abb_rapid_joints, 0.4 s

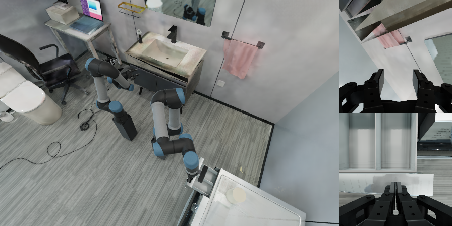R joints -321 -97 88 -87 -82 -51, -256 -672 609, 0 -18 -98, -100 0 0, 1. L joints -171 -73 141 -262 -144 -161, 389 244 532, 69 -72 14, 58 65 50, 40. Camera -499 -637 1674, 46 26 -85, 49 -87 0
T_ROB_R: MoveAbsJ [-321.1,-96.6,87.7,-87.3,-82.1,-50.6], vmax, fine, tool0;
T_ROB_R: g_MoveTo 1.4;
T_ROB_L: MoveAbsJ [-171.2,-73.2,141.5,-261.9,-144.4,-161.1], vmax, fine, tool0;
T_ROB_L: g_MoveTo 39.9;

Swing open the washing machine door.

T_ROB_R: MoveAbsJ [-326.3,-89.8,80.5,-81.0,-78.7,-44.8], vmax, fine, tool0;
T_ROB_R: g_MoveTo 41.1;
T_ROB_L: g_MoveTo 39.7;
